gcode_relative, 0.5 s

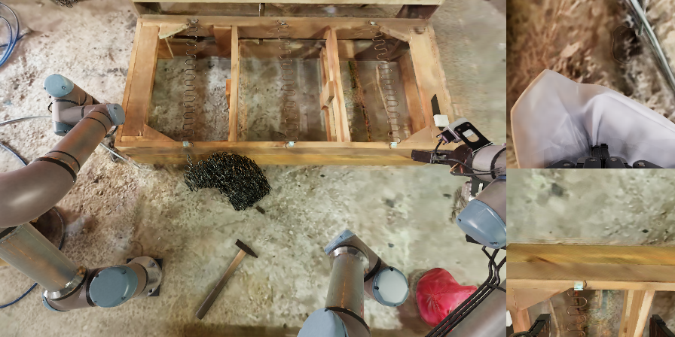R 371 -490 412, 45 2 -89, 0 100 2, 88. L 669 658 62, 17 8 -98, -39 92 0, 2. Camera 137 4 1044, 28 -1 -96, 0 -100 1

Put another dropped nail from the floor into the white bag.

T2 G91 G1 X-0.3 Y0.0 Z-1.9 A0.1 B-0.1 C0.2 S17.3
